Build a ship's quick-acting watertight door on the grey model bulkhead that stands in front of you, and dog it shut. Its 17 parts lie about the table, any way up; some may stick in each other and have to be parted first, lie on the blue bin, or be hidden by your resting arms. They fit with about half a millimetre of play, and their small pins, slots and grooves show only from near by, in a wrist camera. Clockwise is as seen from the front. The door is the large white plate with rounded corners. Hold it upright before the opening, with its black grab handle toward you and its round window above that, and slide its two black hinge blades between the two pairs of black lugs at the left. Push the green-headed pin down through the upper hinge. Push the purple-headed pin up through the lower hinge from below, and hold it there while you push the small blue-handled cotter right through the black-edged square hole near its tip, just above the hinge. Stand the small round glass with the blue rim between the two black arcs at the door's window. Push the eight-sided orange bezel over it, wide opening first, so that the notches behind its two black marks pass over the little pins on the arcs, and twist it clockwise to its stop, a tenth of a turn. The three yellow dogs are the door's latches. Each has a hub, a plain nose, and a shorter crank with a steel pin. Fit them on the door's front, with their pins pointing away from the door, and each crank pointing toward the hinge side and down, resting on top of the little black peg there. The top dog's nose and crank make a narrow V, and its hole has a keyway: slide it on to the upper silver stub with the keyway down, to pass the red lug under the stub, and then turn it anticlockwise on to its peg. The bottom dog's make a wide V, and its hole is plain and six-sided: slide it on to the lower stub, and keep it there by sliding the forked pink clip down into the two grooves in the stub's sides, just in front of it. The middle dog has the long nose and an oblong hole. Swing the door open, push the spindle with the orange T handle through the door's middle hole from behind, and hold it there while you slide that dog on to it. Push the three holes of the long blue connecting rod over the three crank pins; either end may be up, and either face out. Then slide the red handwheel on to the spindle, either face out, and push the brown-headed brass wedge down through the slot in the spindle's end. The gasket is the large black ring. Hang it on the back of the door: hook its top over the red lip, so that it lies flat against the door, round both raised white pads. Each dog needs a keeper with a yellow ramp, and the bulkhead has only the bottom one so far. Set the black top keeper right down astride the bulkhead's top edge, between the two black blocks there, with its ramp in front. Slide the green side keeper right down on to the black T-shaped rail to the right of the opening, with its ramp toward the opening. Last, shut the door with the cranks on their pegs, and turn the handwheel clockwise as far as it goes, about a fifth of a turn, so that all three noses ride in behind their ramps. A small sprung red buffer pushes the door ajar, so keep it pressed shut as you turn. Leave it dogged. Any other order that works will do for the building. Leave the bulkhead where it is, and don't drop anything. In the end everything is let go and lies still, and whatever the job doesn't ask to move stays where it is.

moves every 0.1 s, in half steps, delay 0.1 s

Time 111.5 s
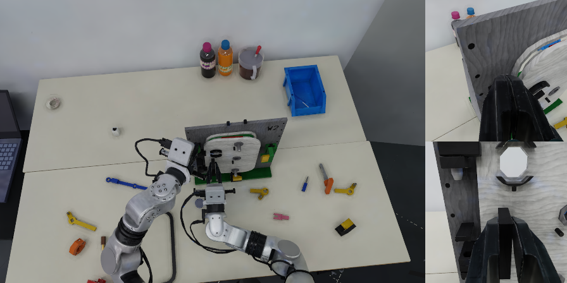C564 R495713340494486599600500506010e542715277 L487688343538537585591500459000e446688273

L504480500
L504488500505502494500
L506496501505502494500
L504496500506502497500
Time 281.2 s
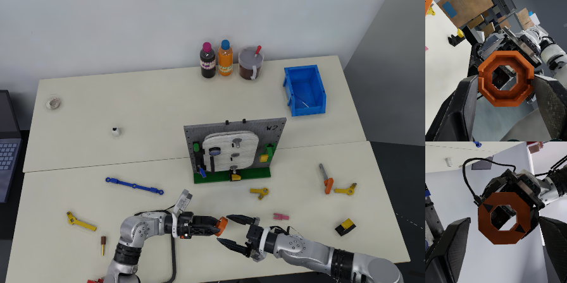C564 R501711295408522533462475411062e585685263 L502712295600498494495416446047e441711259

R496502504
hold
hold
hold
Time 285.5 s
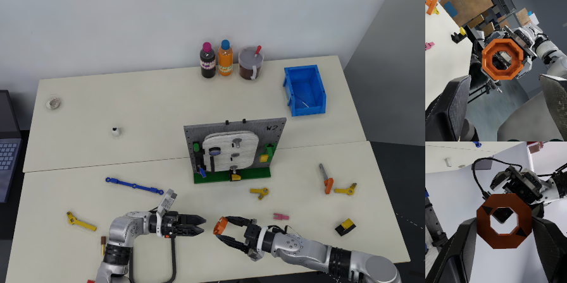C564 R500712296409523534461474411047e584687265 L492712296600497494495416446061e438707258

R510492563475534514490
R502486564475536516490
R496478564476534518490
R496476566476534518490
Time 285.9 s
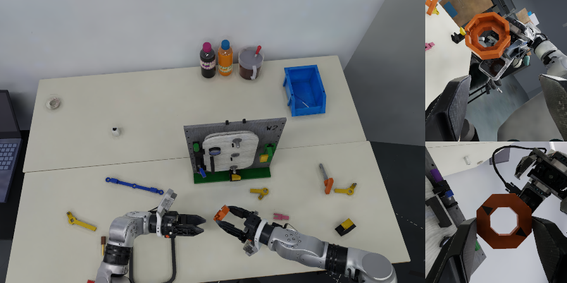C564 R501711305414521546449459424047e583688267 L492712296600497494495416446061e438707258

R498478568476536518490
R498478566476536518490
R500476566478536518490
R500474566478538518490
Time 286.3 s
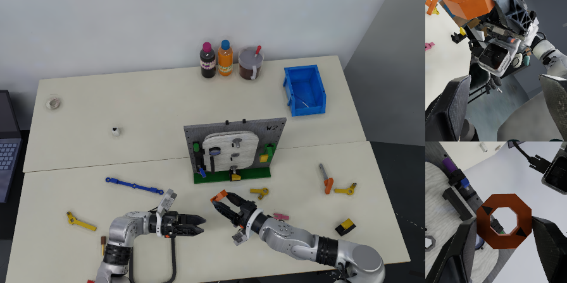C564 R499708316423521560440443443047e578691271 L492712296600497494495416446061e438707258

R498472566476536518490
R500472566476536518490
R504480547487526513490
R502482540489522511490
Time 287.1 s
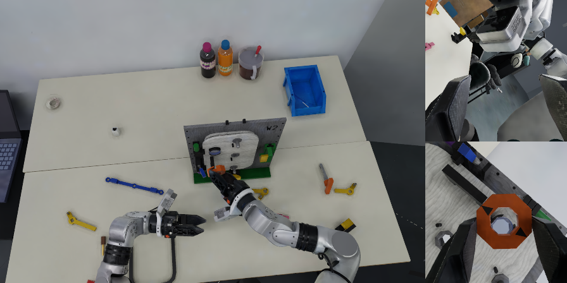C564 R498704331441526577438424479047e569695279 L492712296600497494495416446061e438707258

R502482522495512506490
R500480524495512508490
R500480524497512508490
R502480522497512508490
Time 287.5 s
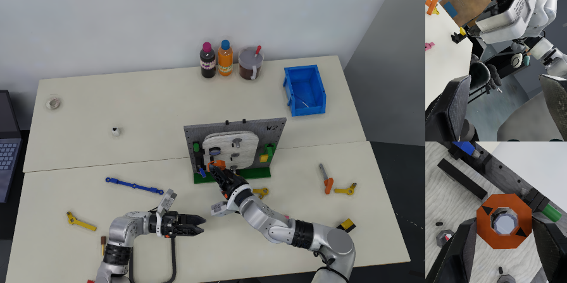C564 R498703334446529579439421487047e566695281 L492712296600497494495416446061e438707258

R500480522497510508490
R500478520499510506490
R501480514502506504490
R501482508
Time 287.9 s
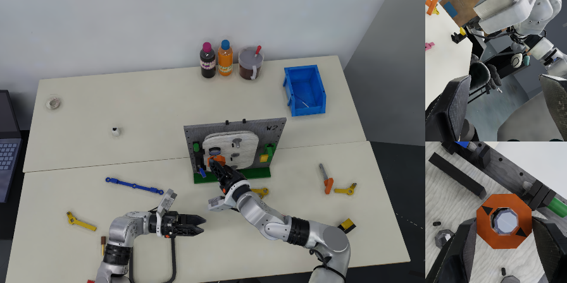C564 R498702337449530581441419493047e564695282 L492712296600497494495416446061e438707258

R501484506
R501484506
R501484506
R500484504
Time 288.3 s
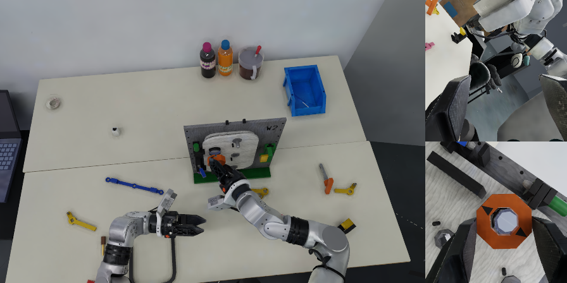C564 R498702338450530581442419494047e563695282 L492712296600497494495416446061e438707258

R500486502
R500490502
R500494502
hold
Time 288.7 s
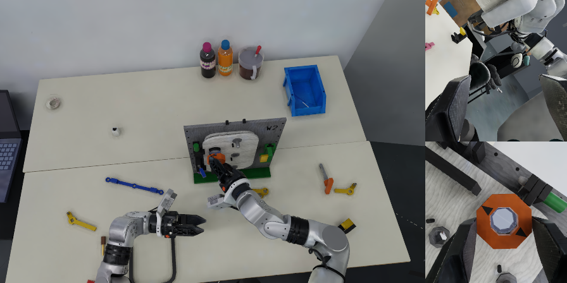C564 R498700338450529582442419493047e563694283 L492712296600497494495416446061e438707258

hold
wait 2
R499500506
R497500512
R495502514
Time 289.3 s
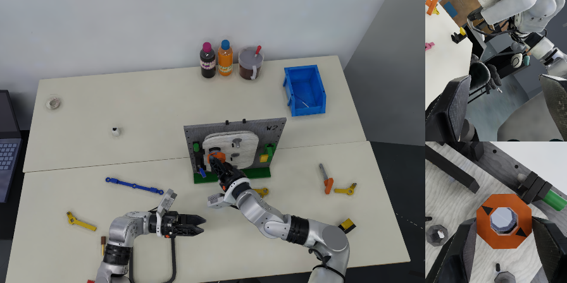C564 R498700339450528582442419492047e563694283 L492712296600497494495416446061e438707258

R495504508
R498504502
R498504498
R498504498
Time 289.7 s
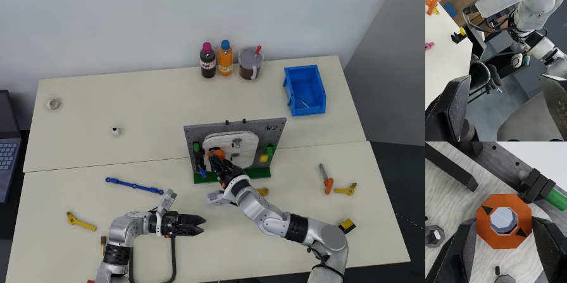C564 R498700340450528582442419492047e562694283 L492712296600497494495416446061e438707258

R498502498
R498502498
hold
hold
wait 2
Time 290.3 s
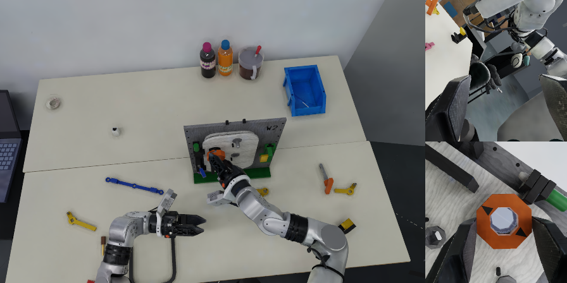C564 R497700340450528582442419492047e562694283 L492712296600497494495416446061e438707258

R498500500
R498502500
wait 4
R499500506
R499500512502500500490
R499502510
R501502506
hold
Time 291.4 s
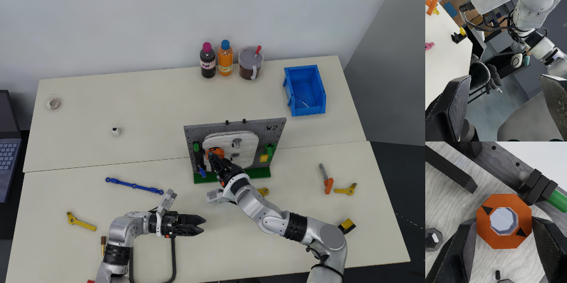C564 R497700341450527582442419492047e562694283 L492712296600497494495416446061e438707258

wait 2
R500500502
R500500504
R500500504
hold
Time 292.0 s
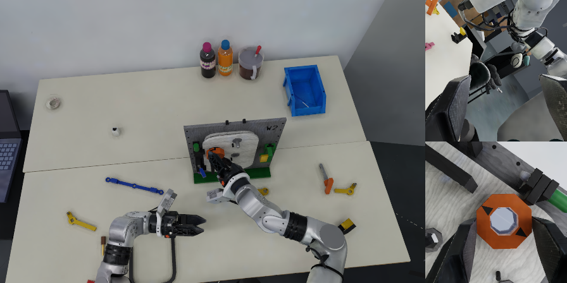C564 R497700342450527582442419492047e562694283 L492712296600497494495416446061e438707258

hold
hold
R500500504
R499500506
R499500506
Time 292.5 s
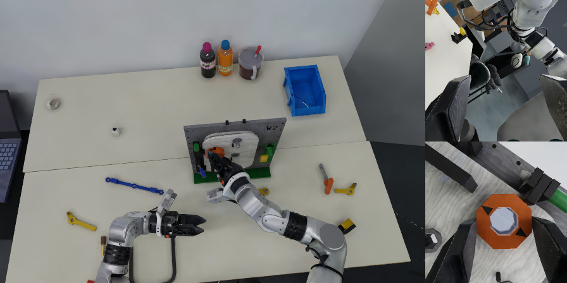C564 R497700342450527582442419492047e562694283 L492712296600497494495416446061e438707258

hold
hold
hold
R500498500499498516490
R500498500497498532490
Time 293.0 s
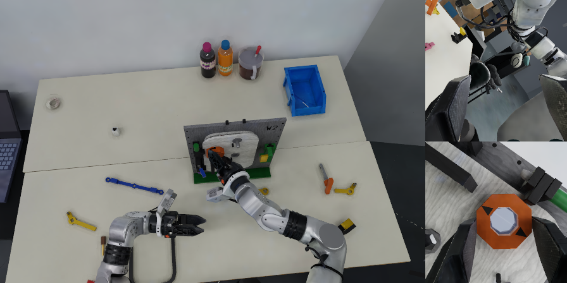C564 R497700343449527582443418492047e561694283 L492712296600497494495416446061e438707258

R502496500494500546490
R502496500494500548490
R504498500494500550490
R504498500494500548490
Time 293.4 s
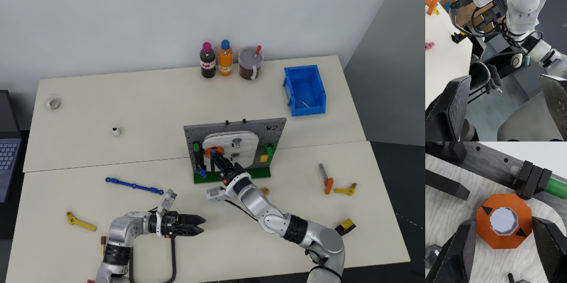C564 R497700343443514581468405494047e562701281 L492712296600497494495416446061e438707258

R502498500494500548490
R502498498494500548490
R502498500494500548490
R502498498494498548490
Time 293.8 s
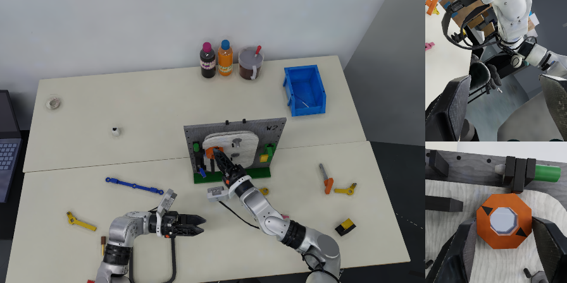C564 R497700343441502581493400497047e561706279 L492712296600497494495416446061e438707258

R500498498497498530490
R502498500499500514490
R500498498499500508490
R500498498499500506490
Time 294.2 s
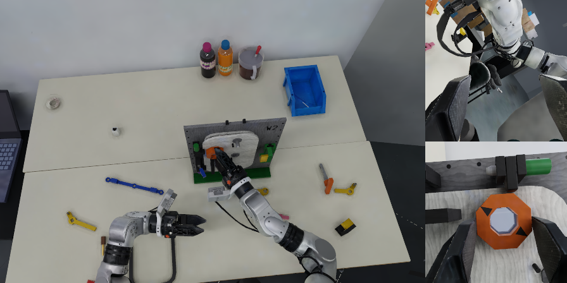C564 R497700343441495580507400499047e560710277 L492712296600497494495416446061e438707258

hold
R500500500500500502514
R500500500500500498511
R500502500501500494507
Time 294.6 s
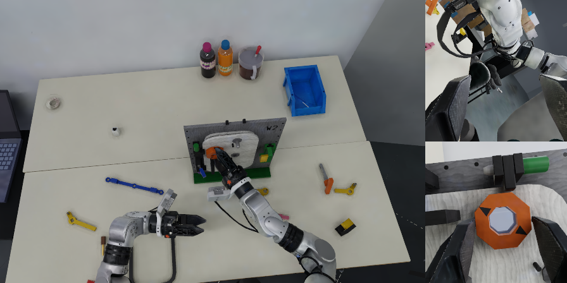C564 R497700343441493581510401499053e560710277 L492712296600497494495416446061e438707258

R498504500
R507504487
R514504477
R513504471
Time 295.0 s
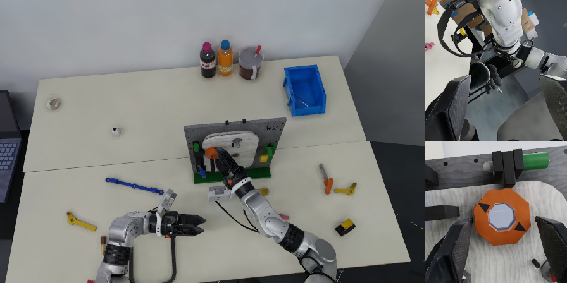C564 R498700342442494581509400499057e561710276 L492712296600497494495416446061e438707258

R506502480
R507500485
R509502485
R510504483
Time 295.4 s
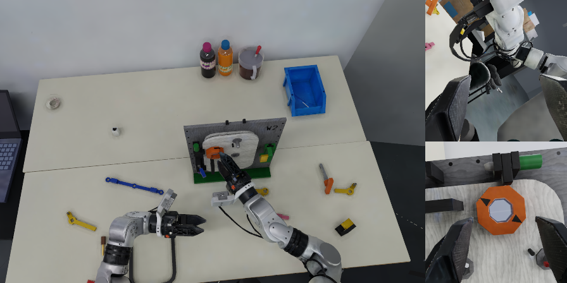C564 R500700339442494581509400499057e564711274 L492712296600497494495416446061e438707258

R510504483
R510504483
R507504485
R503504490
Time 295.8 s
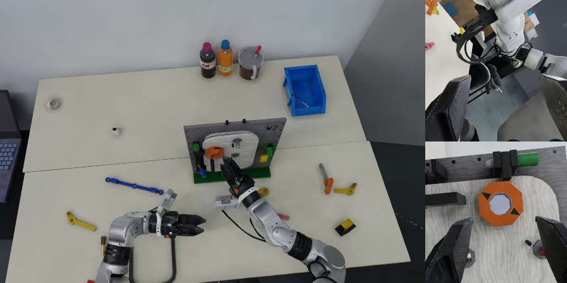C564 R502700337442494581509400499057e566711273 L492712296600497494495416446061e438707258

R501504494
R500504496
R502504496
R502506496
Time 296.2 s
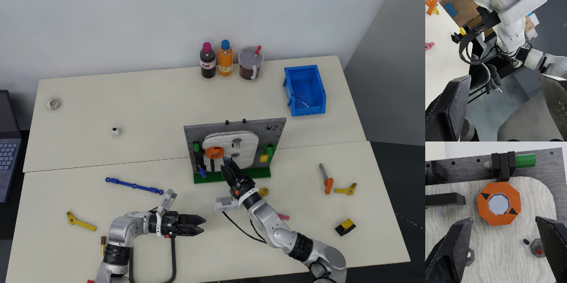C564 R502700336441493581509400499057e566711272 L492712296600497494495416446061e438707258

R500506498
R498504498
hold
hold
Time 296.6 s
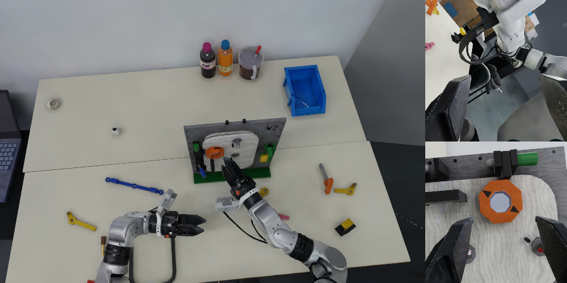C564 R503701336442494581508400499057e567711272 L492712296600497494495416446061e438707258

hold
R516526495486500505467
R533552493471502511467
R541556492460502519480
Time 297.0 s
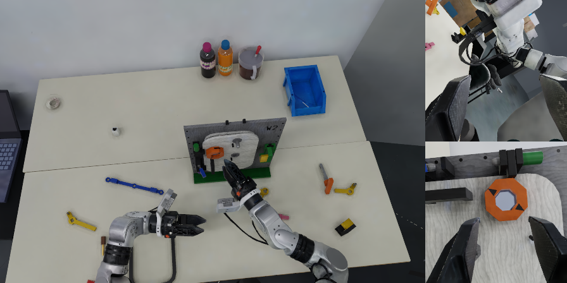C564 R504704336442498581508400503036e568712271 L492712296600497494495416446061e438707258

R539544489460504523500
R537536487462504525500
R537538487460504527500
R539538489460504525500
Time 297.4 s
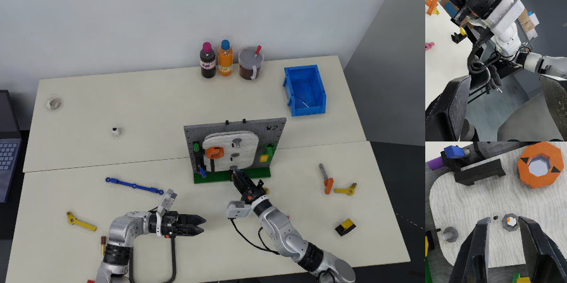C564 R511714333444511582521406527025e572714265 L492712296600497494495416446061e438707258

R537540487460504525500
R537540487462504525500
R535540485460504527500
R537540487460504527500
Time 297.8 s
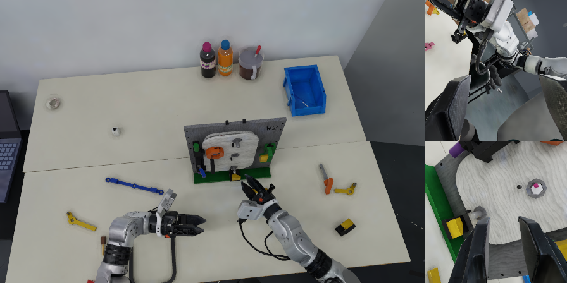C564 R519722330444524579536421549025e575716259 L492712296600497494495416446061e438707258

R539542487460504525500
R541544488460504525500
R539544487458504524500
R539544487458504526500
